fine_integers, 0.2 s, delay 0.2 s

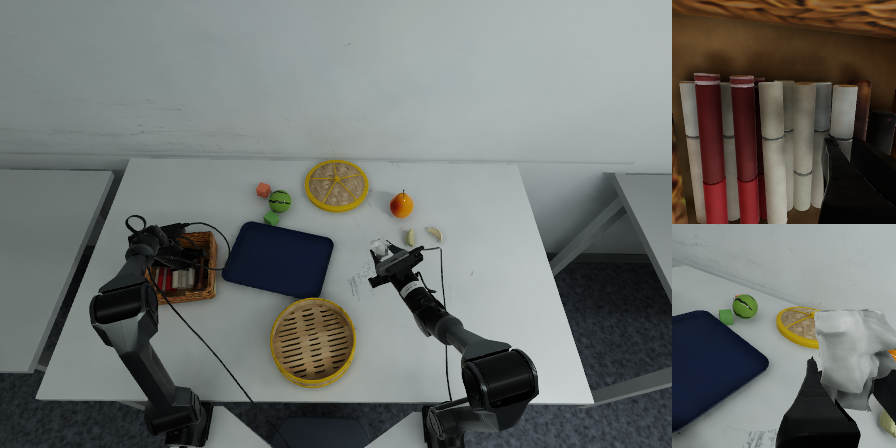R 377 -156 182, 87 43 -23, 47 -87 15, 42. L 396 378 38, 19 -13 -97, 17 -97 16, 14. Camera -103 -31 1045, 54 -1 -84, 1 -100 2
37660,-15565,18177,-22228,-7090,-18157,4240,39631,37841,3831,29735,2725,2643,1387

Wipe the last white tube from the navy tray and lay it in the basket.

38404,-16302,17544,-23006,-6499,-17618,3810,39620,37825,4130,29705,2684,2779,2887
